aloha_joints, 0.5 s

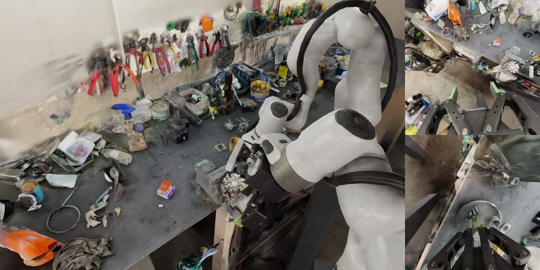R joints 14 8 -1 -156 -74 173 -4, 374 -164 32, 25 -7 -97, 97 4 25, 13. L joints 4 -63 7 -161 0 126 11, 346 356 397, 48 -2 -88, -2 -100 2, 88. Camera 324 808 997, 20 -74 -64, -96 -27 1
[0.078, -1.107, 0.115, -2.803, 0.002, 2.194, 0.196, 1.00, 0.244, 0.147, -0.017, -2.729, -1.293, 3.019, -0.073, 0.15]

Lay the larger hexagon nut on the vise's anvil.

[0.078, -1.107, 0.115, -2.803, 0.002, 2.194, 0.196, 1.00, 0.230, 0.026, 0.019, -2.811, -1.051, 2.996, -0.298, 0.00]
